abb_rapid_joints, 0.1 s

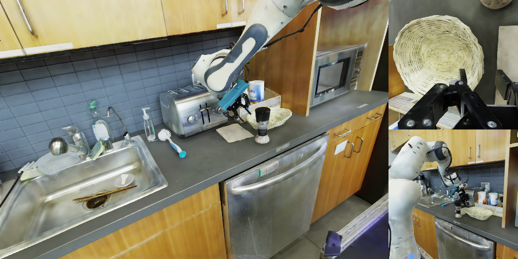R joints 14 37 3 -90 -33 103 47, 611 54 82, -18 -57 -81, 21 78 -59, 43. Camera -36 613 435, 83 -37 -42, -46 -88 -14
MoveAbsJ [13.7,37.4,3.4,-90.4,-32.9,103.1,46.7], vmax, fine, tool0;
g_MoveTo 42.8;

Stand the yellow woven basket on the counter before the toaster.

MoveAbsJ [12.4,37.3,2.9,-93.9,-33.3,107.9,48.1], vmax, fine, tool0;
g_MoveTo 41.9;
